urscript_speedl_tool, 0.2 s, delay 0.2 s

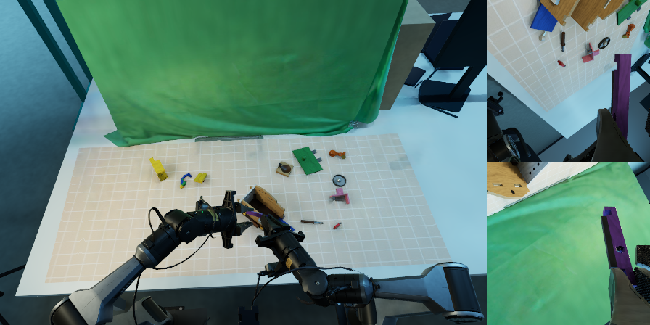R 48 754 320, -45 30 84, -82 -51 -26, 11. L -4 760 335, 67 64 37, 6 -54 84, 31. Camera 1027, -2 83 56, 100 2 0

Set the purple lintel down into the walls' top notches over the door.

speedl(in_tool([-0.001, 0.000, 0.002, 0.00, 0.03, 0.01]), a=5) # right
rq_move(255) # right
speedl(in_tool([0.000, 0.000, 0.000, 0.00, -0.01, -0.02]), a=5) # left
rq_move(173) # left
